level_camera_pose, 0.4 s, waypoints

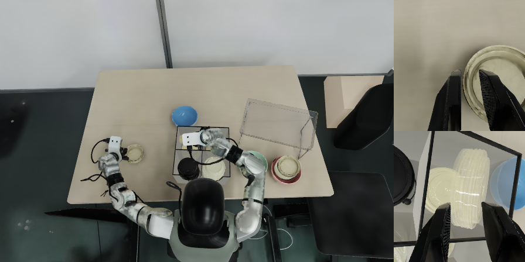R -19 921 487, -45 83 32, -11 -41 91, 30. L -350 1017 496, 13 68 72, 99 -2 -16, 18. Camera 1078, -1 86 50, 100 1 0
R495730372455583532489459591030 L412754374513568572599498484018

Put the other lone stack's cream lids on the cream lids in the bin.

R496730373455582535491457590000 L411754374512568572599499485018
